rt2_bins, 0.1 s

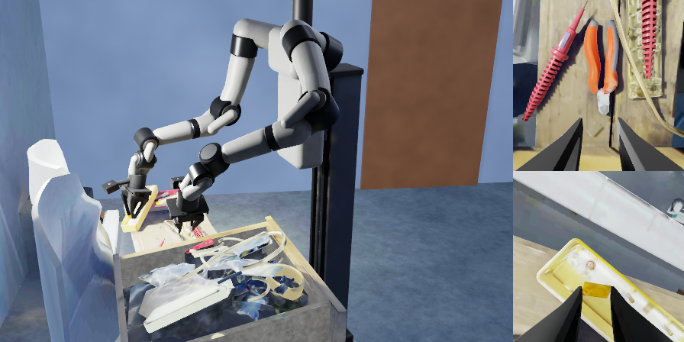R 539 -164 42, 22 8 -97, 27 -96 -1, 26. L 454 178 127, 1 -38 -92, -100 -1 0, 32. Base. Camera 819 1618 831, -35 -87 -34, -93 37 0

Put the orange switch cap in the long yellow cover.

0 128 128 126 128 128 128 255 128 128 128 128 128 128 162 128 128 128
